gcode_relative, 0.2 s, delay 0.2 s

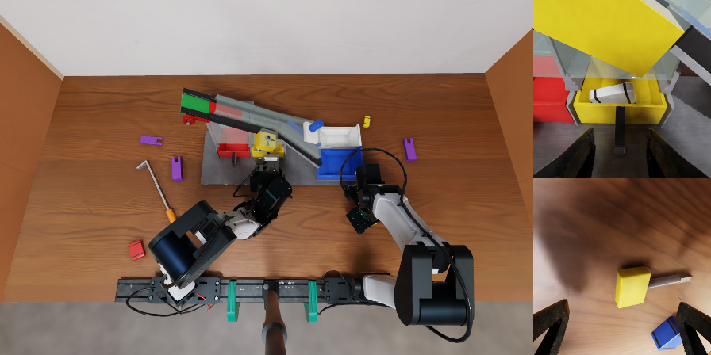R 210 -307 38, -2 -35 -94, 47 -83 30, 84. L 372 13 79, 93 -1 -38, -1 -100 0, 40. Camera 49 9 891, 32 1 -95, 0 -100 -1

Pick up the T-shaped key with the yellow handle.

T1 G91 G1 X-0.2 Y0.9 Z1.4 A-0.8 B3.3 C7.6 S89.1
T2 G91 G1 X0.0 Y0.0 Z0.0 A0.0 B0.0 C0.0 S38.6
